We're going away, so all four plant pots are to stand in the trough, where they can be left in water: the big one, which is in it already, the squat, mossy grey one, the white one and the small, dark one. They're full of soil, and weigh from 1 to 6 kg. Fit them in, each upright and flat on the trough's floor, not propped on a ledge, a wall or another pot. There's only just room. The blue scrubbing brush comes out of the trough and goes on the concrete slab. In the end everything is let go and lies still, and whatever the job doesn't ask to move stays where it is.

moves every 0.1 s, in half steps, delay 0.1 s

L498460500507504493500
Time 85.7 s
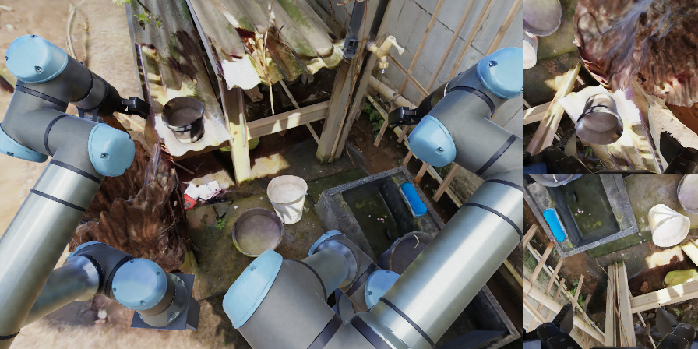C556 R592639380503588548400500506087 L411638392503587549400501505088

L496420501515508483500
L492386503522512476500
L492388503520512476500
L492388503520512478500
L494390503520512478500
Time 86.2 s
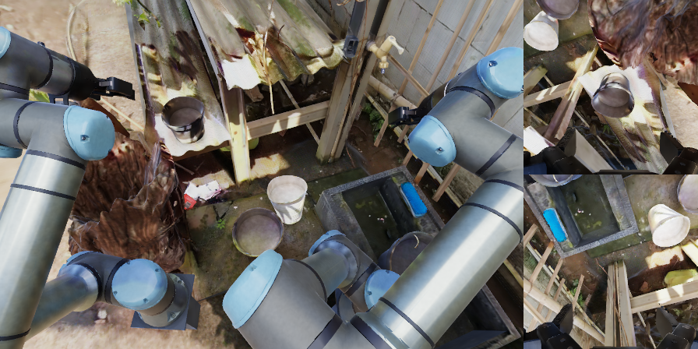C556 R592639380503588548400500506087 L410616392520578559402515514088

L492390503521512480500
L492388503517510483500
L492388501510506490500
L492390501503502495500
L490392502
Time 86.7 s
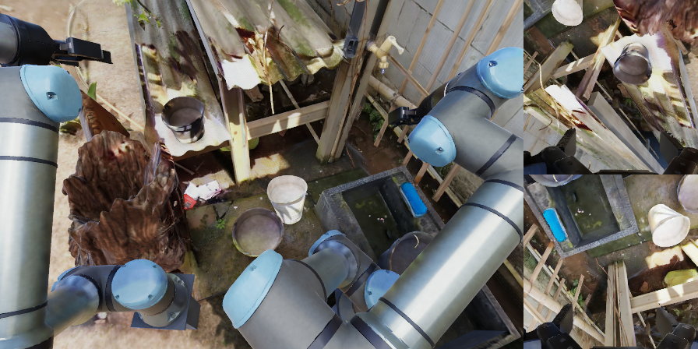C556 R592639380503588548400500506087 L409594392532568565405524522088

L490392502
L494432501
L498470500
hold
hold
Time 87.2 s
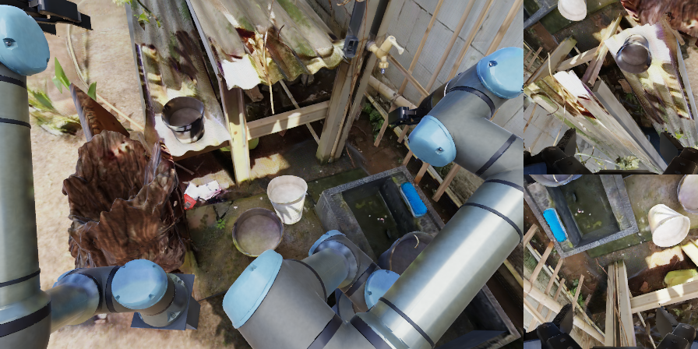C556 R592639380503588548400500506087 L407578392533568565405524522088

hold
R509506504
R534522518496498499500
R570548536491496497500
R605578554485494497500
R630608564481492497500
R646640567479490498500
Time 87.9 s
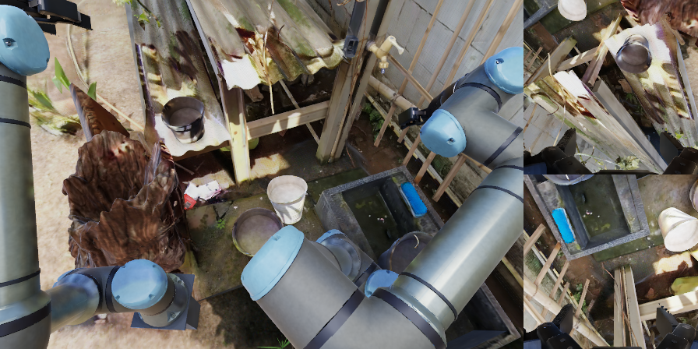C556 R609651389503591541400502502087 L407578392533568565405524522088

R655670561477488498500
R654698553475486498500
R646718541474484501500
R629730525474484503500
R609732509476484502500
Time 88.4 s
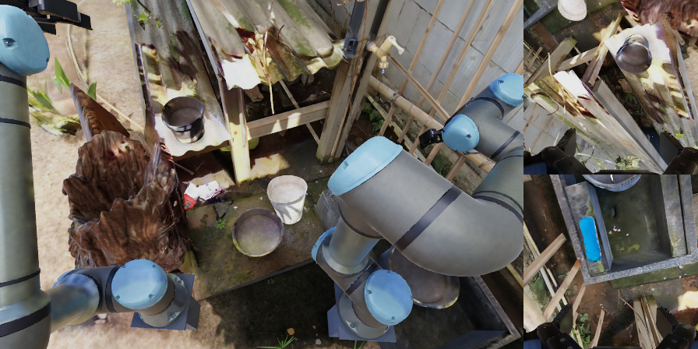C556 R642695400500597523400502491087 L407578392533568565405524522088

R584724495478486502500
R562706483480486502500
R543674478484488503500
R527634479489490504500
R516582485492494503500
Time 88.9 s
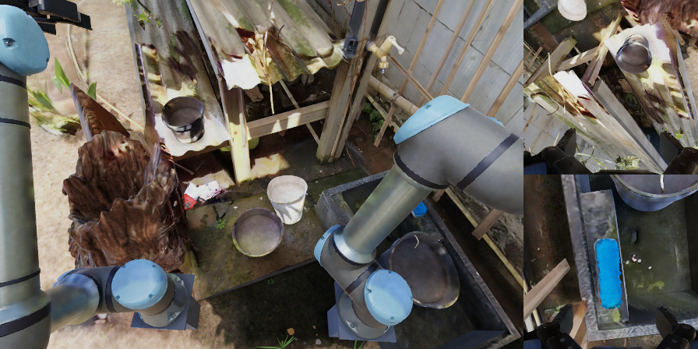C556 R656739398496600509402498480087 L407578392533568565405524522088

R507538493
R504510497
hold
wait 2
R500512500
R502524502500498500500
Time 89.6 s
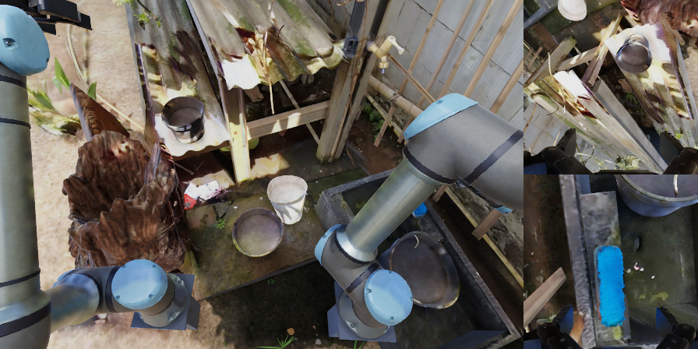C556 R657744397495600507402497479087 L407578392533568565405524522088

R502532502
R502534502500496500500
R502532500
R500534500500496500500
R500532500
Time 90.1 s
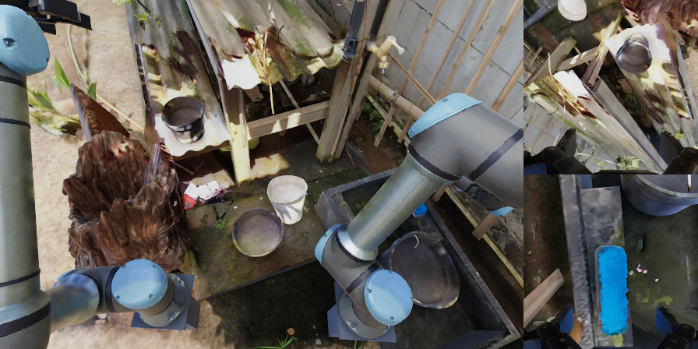C556 R658751397495600507403497477087 L407578392533568565405524522088

R500534502
R500534502500498500500
R498534502
R498532502500496498500
R496532503
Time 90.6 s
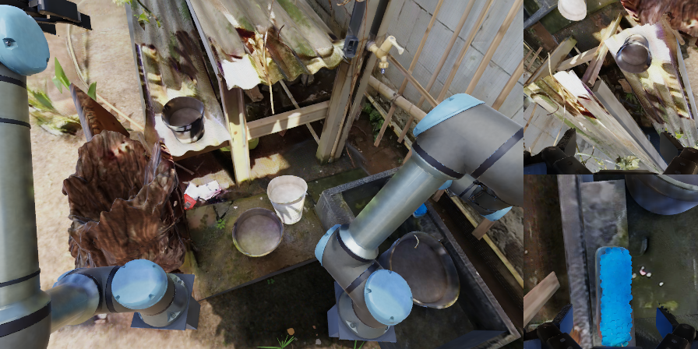C556 R658759397495600507403497476087 L407578392533568565405524522088

R496532503
R496530503500498500500
R498522502
R496520503
R496518503
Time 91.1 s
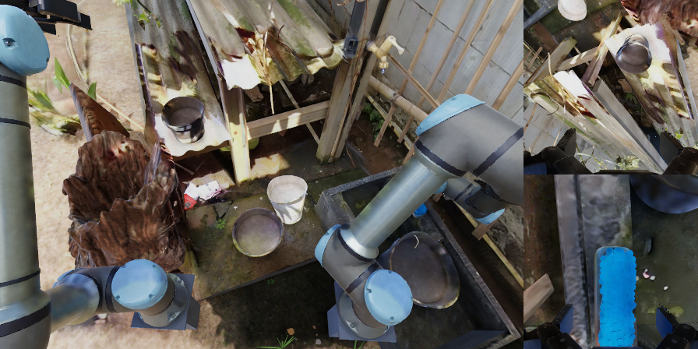C556 R658765397496600507403498474087 L407578392533568565405524522088

R496520503
R496518503
R498518502
R498516502
R498514502
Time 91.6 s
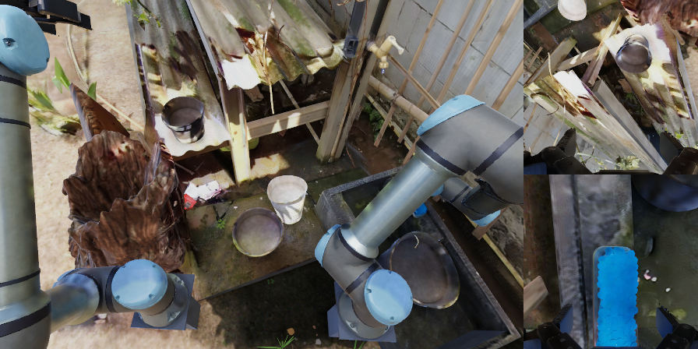C556 R657769398496600507403498474087 L407578392533568565405524522088

R498512502
R498510502
R498510502
R498508502
R498508502
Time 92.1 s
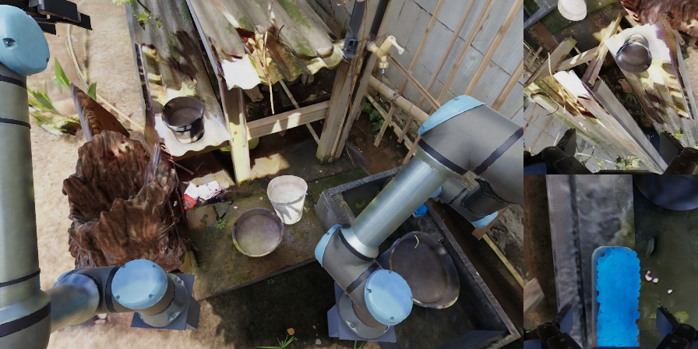C556 R657771398496600507403498474087 L407578392533568565405524522088

R498506502
R498506502
R498506502
R498506502
R498506502
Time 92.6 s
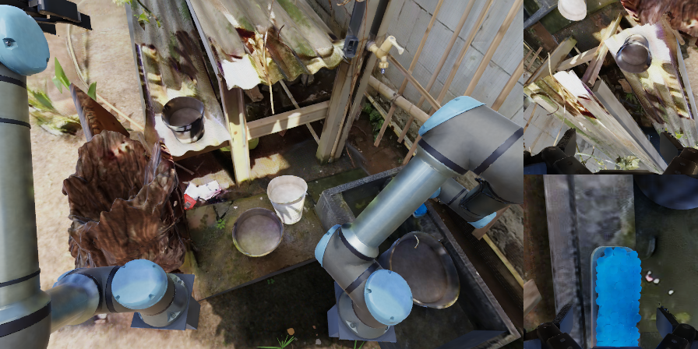C556 R657773398496600507403498474087 L407578392533568565405524522088

R498506502
R498506502
R498506502
R498504502
R498504502
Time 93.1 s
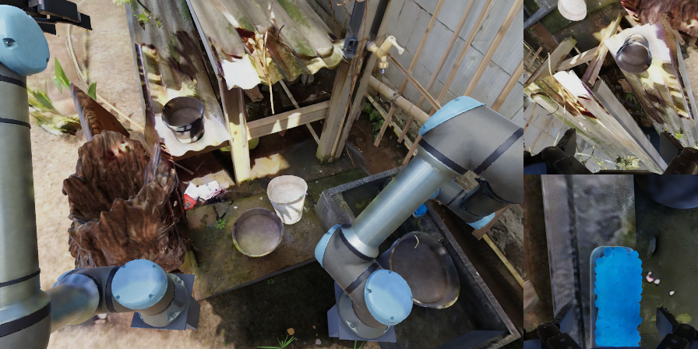C556 R657774398496600507403498474087 L407578392533568565405524522088

R498504502
R498506502
R500504502
R500502502
R500498502
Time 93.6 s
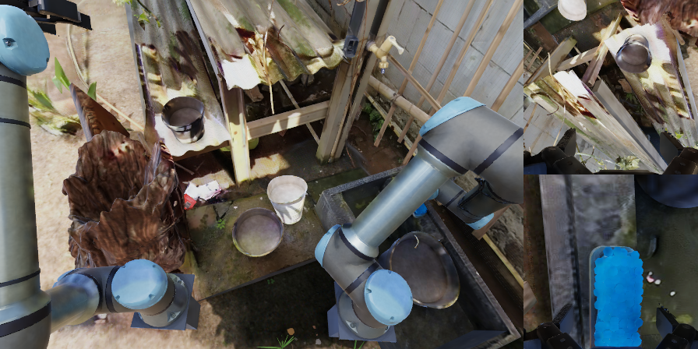C556 R657775398496600507403498474087 L407578392533568565405524522088

hold
R498500502500498500460
R498500502500498500460
R498500502500498500460
R498500502500500502460
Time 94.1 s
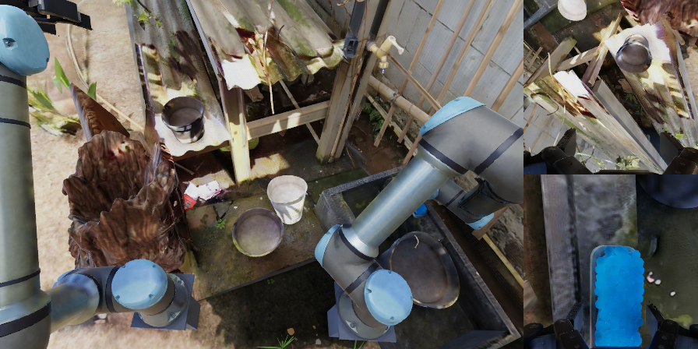C556 R657775398496600507404498473054 L407578392533568565405524522088

R498500502500500502460
R498500500500500500460
R498500498500500500460
R500500498500500500460
hold
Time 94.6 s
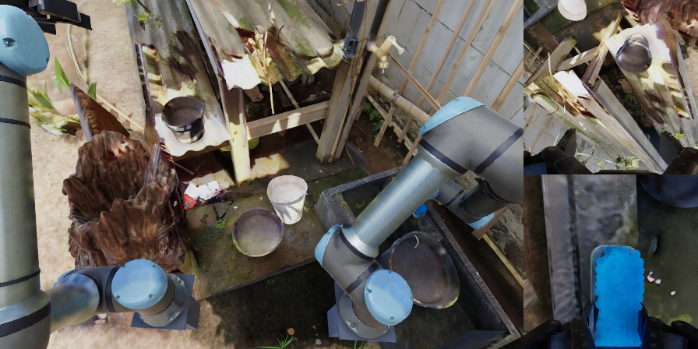C556 R657775398496600507404498473046 L407578392533568565405524522088

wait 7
R500484498
R500470498
R502446498
R503434495500500500460
R497408496500500500460
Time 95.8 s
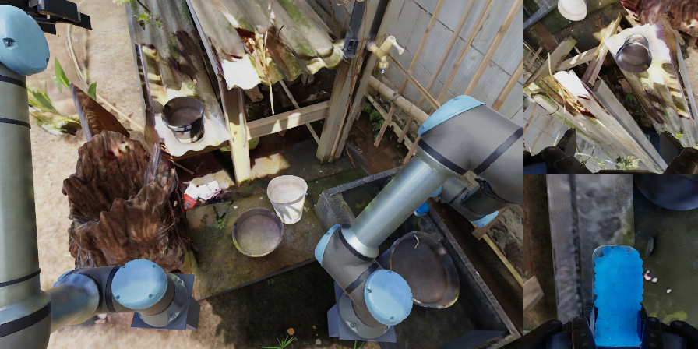C556 R657769398495600507404497473045 L407578392533568565405524522088

R489394498500500500460
R469384506
R451388511
R434394518
R428398519
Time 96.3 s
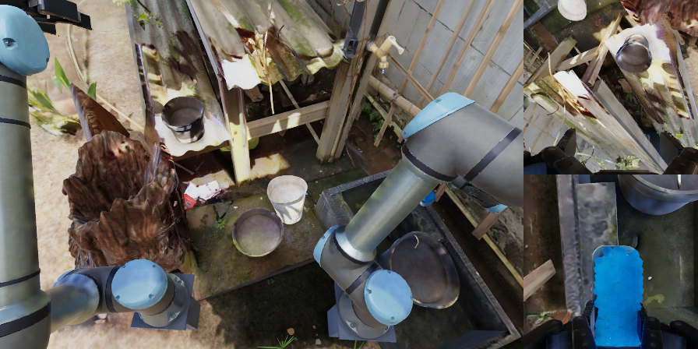C556 R650743399495600507404497473044 L407578392533568565405524522088

R452436513
R479472506
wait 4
R496500501
R484504503500504500490
R469508506500508500490
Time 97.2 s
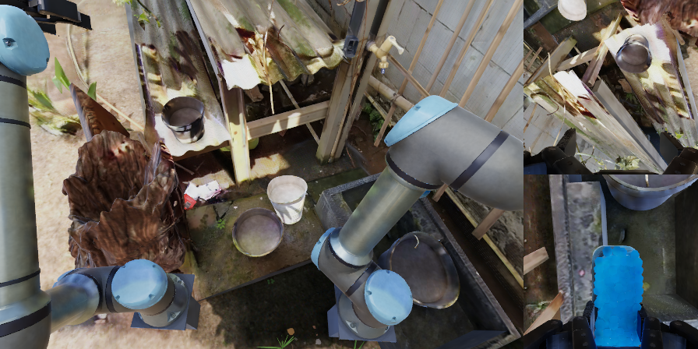C556 R643736401495600507404497474044 L407578392533568565405524522088

R451512509498512500490
R435516512498514500490
R421520512496518501490
R408524511498522500490
R398524508496524501490
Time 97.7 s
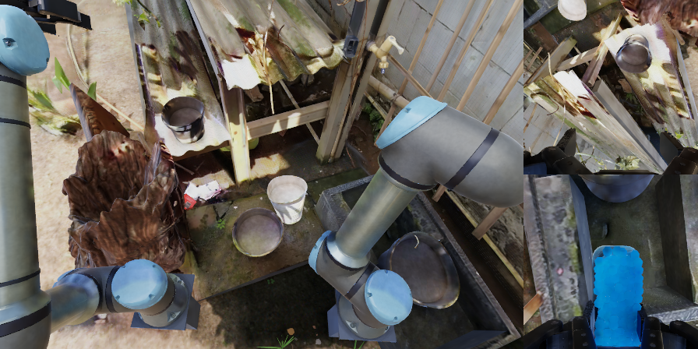C556 R628740403496600505401496486044 L407578392533568565405524522088

R387526504496526503490
R380528499496528501490
R375530492496530501490
R371530485496532499490
R372528479496532501490
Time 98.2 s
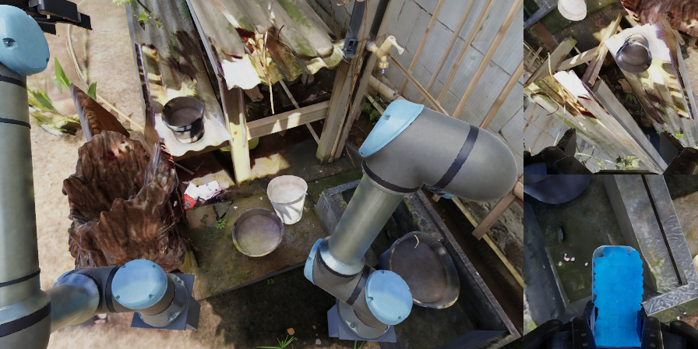C556 R601747403496600503400495509044 L407578392533568565405524522088

R373528470498532498490
R376526464498532498490
R378524455498532498490
R386522452496532499490
R393522446498530498490
